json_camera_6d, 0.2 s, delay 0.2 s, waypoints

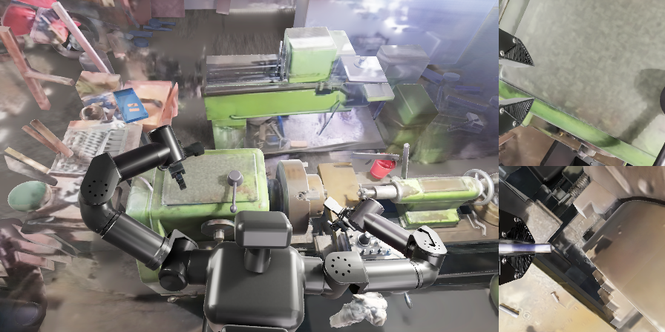R 423 297 1381, -5 33 94, 69 -67 27, 11. L -296 78 1193, -3 57 82, 48 73 -48, 39. Camera 1154, 2 -56 -83
{"right": {"position": [0.423, 0.297, 1.381], "rotation": [-0.723, -0.663, 0.195, 0.689, -0.671, 0.272], "gripper": 0.011}, "left": {"position": [-0.296, 0.078, 1.193], "rotation": [0.875, -0.386, 0.292, 0.483, 0.729, -0.485], "gripper": 0.039}}

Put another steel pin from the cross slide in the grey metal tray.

{"right": {"position": [0.398, 0.354, 1.359], "rotation": [-0.859, -0.496, 0.128, 0.510, -0.807, 0.298], "gripper": 0.000}, "left": {"position": [-0.296, 0.078, 1.193], "rotation": [0.880, -0.378, 0.288, 0.475, 0.732, -0.489], "gripper": 0.040}}
